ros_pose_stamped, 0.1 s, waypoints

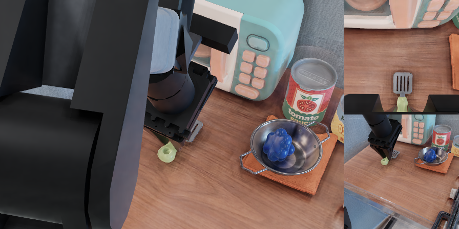R 326 112 27, 42 1 -91, 2 -100 0, 17. Camera -38 -114 587, 55 34 -76, 53 -85 0
pose: {position: {x: 0.3258, y: 0.1124, z: 0.0267}, orientation: {x: -0.976, y: -0.009, z: -0.216, w: 0.002}}
gripper: {position: 0.0169}

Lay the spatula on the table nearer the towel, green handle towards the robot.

pose: {position: {x: 0.3233, y: 0.1111, z: 0.0203}, orientation: {x: -0.978, y: -0.006, z: -0.210, w: -0.003}}
gripper: {position: 0.0000}
